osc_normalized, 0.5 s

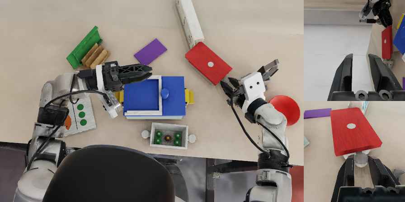R 369 -191 29, 68 57 -46, 64 -77 1, 20. L 303 22 163, 33 -95 0, -1 0 -100, 23. Camera 76 -27 682, 30 5 -95, 17 -99 0

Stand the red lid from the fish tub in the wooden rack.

[-0.029, -0.031, 0.054, -0.004, -0.009, -0.005, 1.00, 0.000, 0.000, 0.000, 0.000, 0.000, 0.000, 0.40]
